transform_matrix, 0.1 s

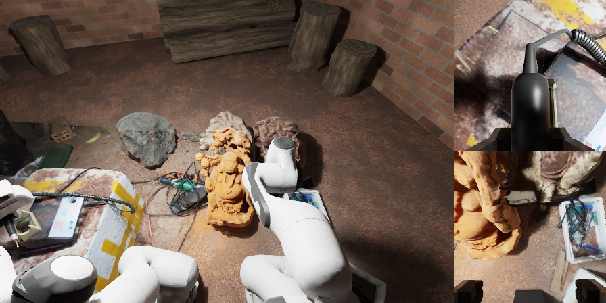R 338 -193 473, 3 -2 -100, 1 -100 2, 77. L 107 726 557, 1 8 -100, 74 -67 -4, 28. Camera -123 -29 1259, 63 3 -78, 5 -100 0
right matrix: 0.999 0.009 0.034 0.338 0.010 -1.000 -0.020 -0.193 0.034 0.021 -0.999 0.473; gripper: 0.077
left matrix: 0.672 0.741 0.014 0.107 0.737 -0.671 0.081 0.726 0.069 -0.044 -0.997 0.557; gripper: 0.028

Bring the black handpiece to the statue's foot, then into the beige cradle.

left matrix: 0.630 0.775 0.054 0.116 0.772 -0.632 0.068 0.723 0.087 -0.001 -0.996 0.543; gripper: 0.000
